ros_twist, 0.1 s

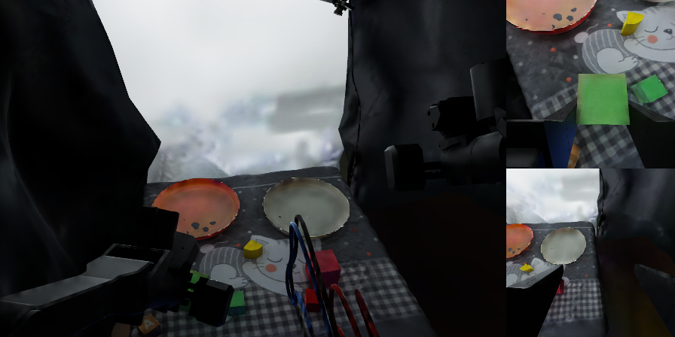R 350 -262 264, 73 -4 -68, -4 -100 1, 86. L 342 124 49, 50 -26 -83, -47 -88 0, 43. Camera -69 73 624, 78 -12 -61, -15 -99 0

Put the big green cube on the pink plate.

right_twist: {linear: {x: 0.000, y: 0.000, z: 0.000}, angular: {x: 0.00, y: 0.00, z: 0.00}}
right_gripper: {position: 0.086}
left_twist: {linear: {x: 0.113, y: -0.010, z: 0.153}, angular: {x: -0.01, y: -0.02, z: 0.11}}
left_gripper: {position: 0.038}
